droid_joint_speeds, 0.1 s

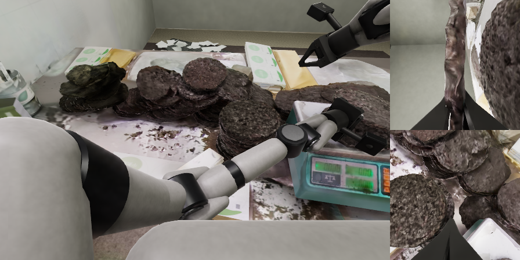R joints -41 63 -14 -114 59 67 -23, 575 -245 370, 52 37 -77, 58 -81 0, 0. L joints -12 -19 -58 -78 -83 -3 -14, 462 -385 282, 42 -90 -9, -4 8 -100, 9. Torso joints 549. Base. Camera 62 60 628, 70 0 -72, 0 -100 0

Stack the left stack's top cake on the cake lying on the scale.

[-0.01, 0.01, 0.00, 0.01, 0.02, -0.02, 0.01, 1.00, -0.06, -0.05, -0.02, 0.15, 0.03, 0.05, -0.50, 0.90, 0.000, 0.000, 0.000, 0.00]
